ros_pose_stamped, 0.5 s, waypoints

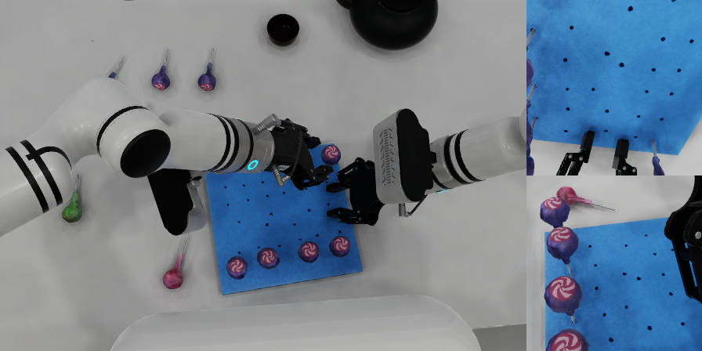R 316 -101 24, 6 58 -81, 100 -10 1, 31. L 360 -74 86, 18 -61 -77, 96 28 0, 36. Camera 103 20 774, 33 -3 -94, -8 -100 0
right_pose: {position: {x: 0.3164, y: -0.1011, z: 0.0243}, orientation: {x: -0.704, y: -0.640, z: -0.230, w: 0.205}}
right_gripper: {position: 0.0310}
left_pose: {position: {x: 0.3603, y: -0.0744, z: 0.0858}, orientation: {x: 0.566, y: 0.752, z: -0.201, w: 0.270}}
left_gripper: {position: 0.0365}

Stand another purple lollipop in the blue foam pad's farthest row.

right_pose: {position: {x: 0.3144, y: -0.1038, z: 0.0213}, orientation: {x: -0.705, y: -0.641, z: -0.225, w: 0.203}}
right_gripper: {position: 0.0306}
left_pose: {position: {x: 0.3645, y: 0.0143, z: 0.1051}, orientation: {x: 0.801, y: 0.574, z: -0.012, w: 0.169}}
left_gripper: {position: 0.0461}
